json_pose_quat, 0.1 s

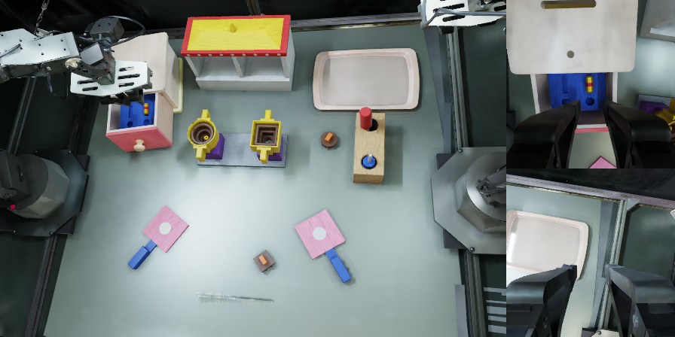R 244 -377 222, 42 7 -90, 16 -99 0, 26. L 165 221 135, 18 0 -98, 9 -100 2, 22. Camera -241 -192 854, 33 20 -92, 7 -98 -18
{"right": {"position": [0.244, -0.377, 0.222], "rotation": [0.018, -0.972, -0.080, -0.218], "gripper": 0.026}, "left": {"position": [0.165, 0.221, 0.135], "rotation": [0.004, 0.995, 0.043, 0.089], "gripper": 0.022}}

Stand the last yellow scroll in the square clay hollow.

{"right": {"rotation": [0.018, -0.972, -0.080, -0.219]}, "left": {"position": [0.167, 0.223, 0.123], "rotation": [0.000, 0.995, 0.046, 0.089], "gripper": 0.023}}
